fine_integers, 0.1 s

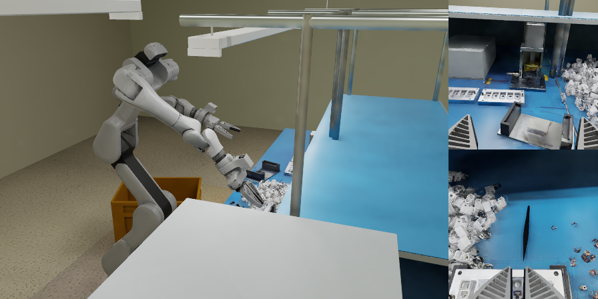R 632 -283 102, 65 10 -75, 0 -99 -14, 13. L 337 260 199, 93 0 -36, 1 -100 2, 119. Camera 993 -1658 848, -33 88 -34, 94 35 0
63168,-28333,10193,-28241,727,-10438,1257,33655,26015,19935,25776,350,17695,11913

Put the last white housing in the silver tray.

63231,-28422,10093,-28234,708,-10460,0,33655,26016,19935,25776,350,17695,11913
